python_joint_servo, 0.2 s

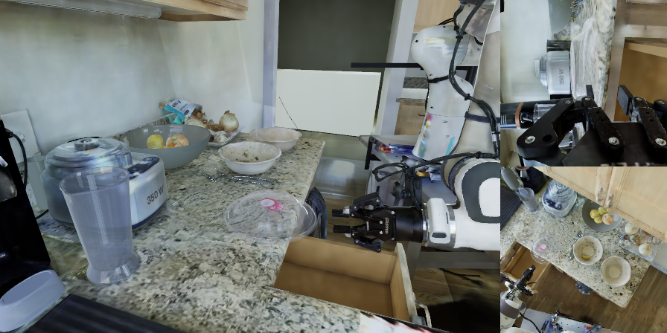R joints 72 52 -3 -118 -90 101 79, 400 348 13, 94 -32 -15, -15 3 -99, 38. Camera 588 945 384, 1 -93 -37, -100 -2 0
arm.servo_j([1.262, 0.900, -0.057, -2.068, -1.570, 1.760, 1.387])
arm.gripper.move(0.038)

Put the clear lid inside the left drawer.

arm.servo_j([1.256, 0.934, -0.074, -2.037, -1.597, 1.762, 1.413])
